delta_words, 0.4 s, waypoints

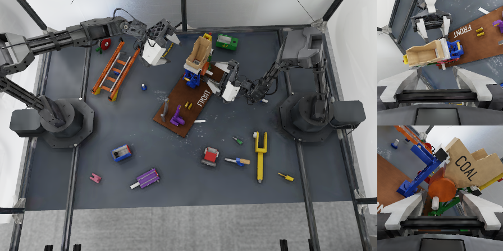R 70 880 503, -85 1 52, 35 -73 59, 61. L -63 742 498, 67 74 4, -61 57 -56, 61. Camera 968, -1 95 30, 100 1 0

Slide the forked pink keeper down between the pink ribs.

R right 5 up 49 near 25 tipnear 18 ccw 2 tipright 4 open 1 L right 3 down 51 near 157 tipnear 3 cw 16 tipleft 14 close 28
